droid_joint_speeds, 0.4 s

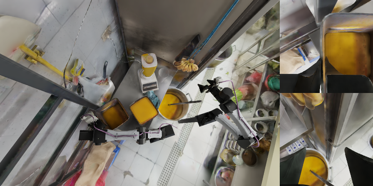R joints 7 34 29 -10 1 0, 273 -194 213, 96 12 -25, 12 -99 0, 83. L joints 72 126 138 -79 40 45, 227 645 233, 70 9 -71, 27 -95 15, 5. Camera 98 386 1156, 25 -7 -96, -30 -95 -1

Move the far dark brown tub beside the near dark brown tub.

[0.00, 0.00, 0.00, 0.00, 0.00, 0.00, 0.03, 0.08, -0.32, -1.04, 0.71, -0.01, -0.02, 1.00]
